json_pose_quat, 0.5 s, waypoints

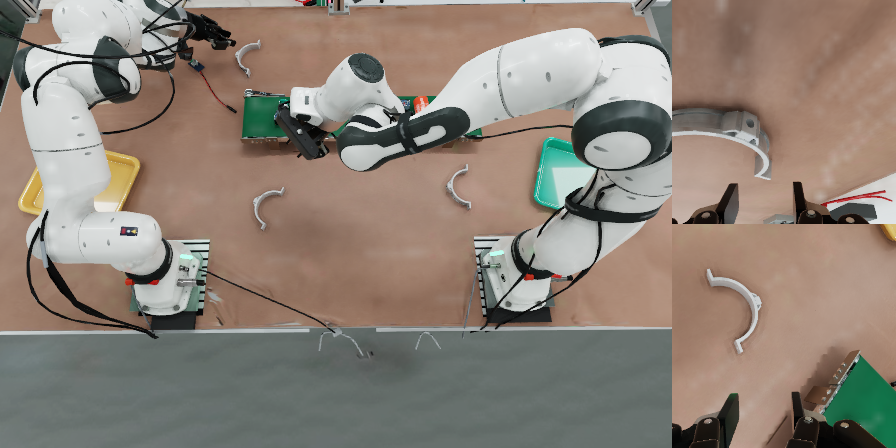R 276 122 227, 0 49 -87, 71 61 35, 42. L 787 381 76, 33 -63 -71, 89 46 1, 42. Camera -178 14 1068, 27 0 -96, -1 -100 -1
{"right": {"position": [0.276, 0.122, 0.227], "rotation": [0.096, -0.371, -0.893, -0.235], "gripper": 0.042}, "left": {"position": [0.787, 0.381, 0.076], "rotation": [0.330, 0.482, 0.788, -0.196], "gripper": 0.042}}

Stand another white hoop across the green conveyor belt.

{"right": {"rotation": [0.096, -0.370, -0.894, -0.235]}, "left": {"position": [0.797, 0.349, 0.037], "rotation": [0.331, 0.482, 0.787, -0.196]}}
